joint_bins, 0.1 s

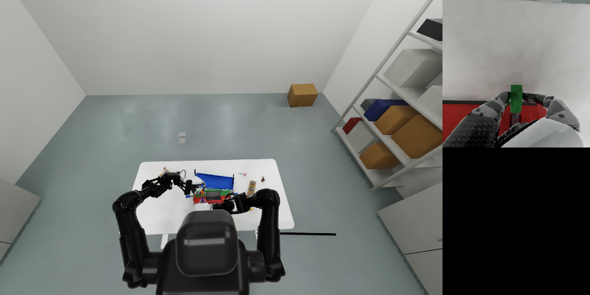R joints 91 -9 -24 97 -122 -1 -2, 297 43 45, 18 2 -98, -7 100 1, 13, tips -1 129 191, -1 165 211, -15 121 160, -37 126 155, -59 132 151. L joints -91 28 25 -68 56 -11 -26, 407 48 132, -43 -47 -77, 74 -68 0, 14, tips 6 110 200, 7 160 212, 18 115 159, 40 119 155, 62 123 151. Camera -51 -45 1141, 63 -3 -77, -3 -100 2

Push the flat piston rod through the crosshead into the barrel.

128 129 128 125 128 127 130 0 128 128 128 128 128 128 128 128 128 128 128 128 128 128 128 128 128 128 128 128 128 128 0 128 128 128 128 128 128 128 128 128 128 128 128 128 128 128
